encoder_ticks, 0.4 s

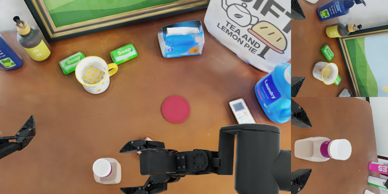R joints -34 -51 72 -139 -36 44 12, 223 74 135, 1 76 -64, 100 -1 1, 85. L joints 23 12 27 -154 -7 72 -49, 367 323 211, 77 -23 -59, -27 -96 2, 108. Camera 158 19 878, 32 -2 -95, -6 -100 0
1657,1467,2867,463,1644,2548,2184,85,2309,2180,2358,299,1973,2863,1493,108

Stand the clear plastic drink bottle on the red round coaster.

1663,1480,2878,476,1656,2545,2179,88,2309,2180,2358,299,1973,2863,1493,108
